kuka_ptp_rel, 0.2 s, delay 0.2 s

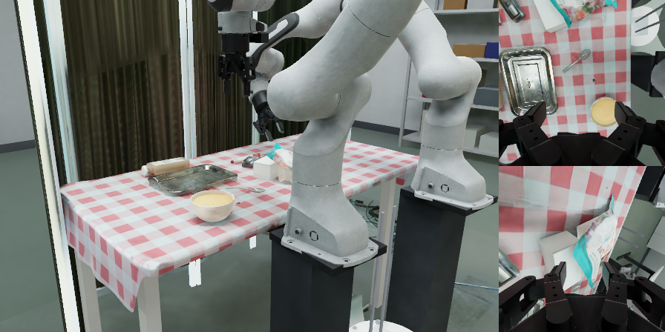R joints 10 40 8 -88 16 86 44, 479 -16 127, -71 15 -69, -70 -30 65, 46. L joints 0 -40 -1 -154 -1 113 44, 330 244 305, -1 0 -100, -100 -1 1, 85. Camera -651 904 468, 77 -56 -30, -58 -81 0

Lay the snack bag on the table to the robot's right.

R: PTP_REL {A1 0.09, A2 0.11, A3 -0.12, A4 0.15, A5 0.04, A6 -0.07, A7 -0.04}
R: GRIP(46.4)
